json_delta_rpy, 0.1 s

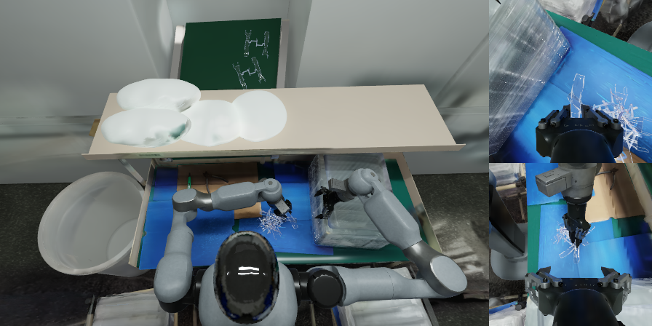R 352 -306 253, 5 40 -91, 99 -12 0, 102. L 370 -211 102, -4 -39 -92, -54 78 -31, 22. Camera -85 -7 1368, 52 1 -85, -1 -100 -2

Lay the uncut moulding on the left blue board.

{"left": {"position": {"x": -0.1, "y": 0.7, "z": 0.7}, "rotation": {"roll": -0.3, "pitch": -0.1, "yaw": 0.0}, "grip": 0.00}}
